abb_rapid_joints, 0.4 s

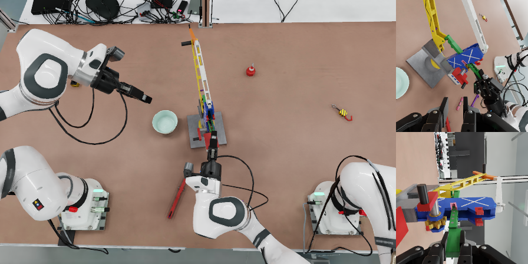R joints -12 -77 105 -128 -15 130 25, 203 -25 227, 100 -9 -3, 3 -2 100, 20. L joints -49 -43 16 -156 -41 129 20, 274 206 372, -8 -73 -68, -49 -57 66, 24. Camera -124 9 1060, 38 3 -93, 2 -100 -3
T_ROB_R: MoveAbsJ [-11.6,-77.2,104.6,-127.9,-14.8,130.5,25.0], vmax, fine, tool0;
T_ROB_R: g_MoveTo 19.7;
T_ROB_L: MoveAbsJ [-48.6,-42.8,15.8,-155.9,-40.6,129.5,19.7], vmax, fine, tool0;
T_ROB_L: g_MoveTo 24.5;

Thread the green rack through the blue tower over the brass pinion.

T_ROB_R: MoveAbsJ [-12.6,-77.7,104.5,-127.9,-15.7,131.8,25.6], vmax, fine, tool0;
T_ROB_R: g_MoveTo 0.2;
T_ROB_L: g_MoveTo 24.7;
